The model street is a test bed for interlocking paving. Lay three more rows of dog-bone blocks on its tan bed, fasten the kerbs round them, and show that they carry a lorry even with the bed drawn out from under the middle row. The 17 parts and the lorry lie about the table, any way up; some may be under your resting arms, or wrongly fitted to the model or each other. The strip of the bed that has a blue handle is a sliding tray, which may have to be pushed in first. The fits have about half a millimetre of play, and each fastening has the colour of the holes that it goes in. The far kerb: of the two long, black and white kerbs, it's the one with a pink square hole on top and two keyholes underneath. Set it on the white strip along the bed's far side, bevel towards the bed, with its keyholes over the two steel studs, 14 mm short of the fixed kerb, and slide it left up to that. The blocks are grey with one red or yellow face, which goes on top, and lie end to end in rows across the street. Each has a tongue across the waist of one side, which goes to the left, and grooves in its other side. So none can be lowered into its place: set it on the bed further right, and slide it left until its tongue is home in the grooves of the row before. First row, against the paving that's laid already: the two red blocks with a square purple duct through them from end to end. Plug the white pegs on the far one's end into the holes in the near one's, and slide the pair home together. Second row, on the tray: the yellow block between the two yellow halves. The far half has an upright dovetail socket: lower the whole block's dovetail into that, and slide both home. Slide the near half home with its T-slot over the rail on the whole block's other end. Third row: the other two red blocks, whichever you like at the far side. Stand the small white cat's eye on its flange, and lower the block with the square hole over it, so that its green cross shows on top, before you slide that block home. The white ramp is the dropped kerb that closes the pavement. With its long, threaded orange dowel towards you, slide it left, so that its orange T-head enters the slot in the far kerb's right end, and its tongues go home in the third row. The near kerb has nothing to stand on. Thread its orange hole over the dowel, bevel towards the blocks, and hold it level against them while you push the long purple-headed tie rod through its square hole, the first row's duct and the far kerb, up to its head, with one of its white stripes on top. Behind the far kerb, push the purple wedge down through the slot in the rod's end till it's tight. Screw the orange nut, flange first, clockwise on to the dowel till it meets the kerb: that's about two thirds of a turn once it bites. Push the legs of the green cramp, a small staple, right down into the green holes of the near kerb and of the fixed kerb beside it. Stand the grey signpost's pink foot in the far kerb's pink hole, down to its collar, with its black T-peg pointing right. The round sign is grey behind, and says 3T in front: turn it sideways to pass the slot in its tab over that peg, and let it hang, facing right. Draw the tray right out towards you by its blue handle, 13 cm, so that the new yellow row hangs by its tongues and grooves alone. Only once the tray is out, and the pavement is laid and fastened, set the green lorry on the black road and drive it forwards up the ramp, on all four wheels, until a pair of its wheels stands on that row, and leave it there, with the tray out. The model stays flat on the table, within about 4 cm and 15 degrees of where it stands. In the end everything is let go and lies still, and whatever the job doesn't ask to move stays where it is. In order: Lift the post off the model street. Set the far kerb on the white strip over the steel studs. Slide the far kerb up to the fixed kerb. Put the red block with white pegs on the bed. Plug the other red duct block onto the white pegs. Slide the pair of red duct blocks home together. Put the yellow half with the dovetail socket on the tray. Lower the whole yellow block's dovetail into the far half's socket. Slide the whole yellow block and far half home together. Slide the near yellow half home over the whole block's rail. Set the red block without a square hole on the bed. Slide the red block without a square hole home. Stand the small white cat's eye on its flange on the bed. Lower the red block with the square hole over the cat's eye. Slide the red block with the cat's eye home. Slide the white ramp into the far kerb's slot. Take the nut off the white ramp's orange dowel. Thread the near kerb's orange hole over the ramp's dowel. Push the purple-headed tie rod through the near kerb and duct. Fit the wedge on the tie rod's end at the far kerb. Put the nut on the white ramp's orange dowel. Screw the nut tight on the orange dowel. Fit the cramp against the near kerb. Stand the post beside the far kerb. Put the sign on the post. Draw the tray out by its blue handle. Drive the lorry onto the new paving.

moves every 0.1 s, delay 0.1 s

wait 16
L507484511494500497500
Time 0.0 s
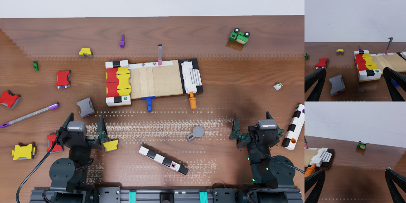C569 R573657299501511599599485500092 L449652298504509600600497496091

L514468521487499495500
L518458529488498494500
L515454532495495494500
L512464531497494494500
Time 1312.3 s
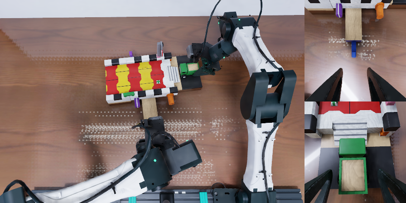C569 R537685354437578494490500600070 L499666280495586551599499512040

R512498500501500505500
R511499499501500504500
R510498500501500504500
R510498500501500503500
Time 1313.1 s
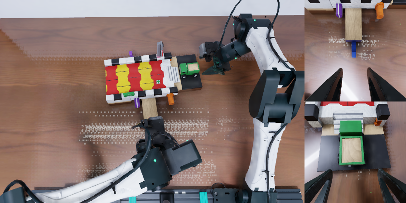C569 R545684355432573497492496600070 L499666280495586551599499512040

R508502499
R505500500
R502501499
R501501499
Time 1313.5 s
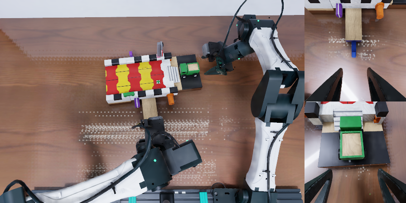C569 R547684355431572498493496600070 L499666280495586551599499512040

hold
hold
hold
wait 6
R500499500500500501460
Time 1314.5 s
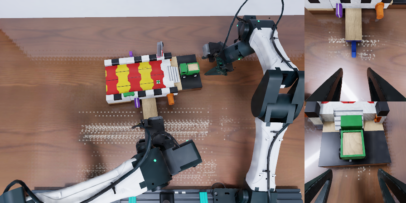C569 R547684355431572498493496600070 L499666280495586551599499512040

R500499501501500501460
R500499501501500501465
R500500501501500500484
R500500501500500500492
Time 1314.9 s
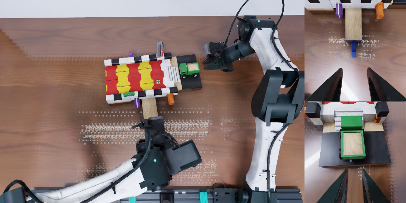C569 R547684355430572498493496600019 L499666280495586551599499512040

hold
hold
R500498502
R500497502
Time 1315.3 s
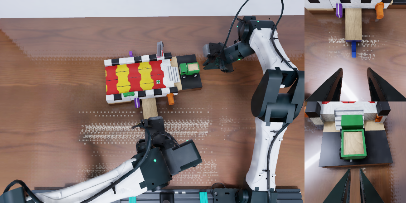C569 R547685354430571497493497600015 L499666280495586551599499512040

R500497502
R494498500
R488498499500498500500
R485498497
R482496498500498500500
R479497498
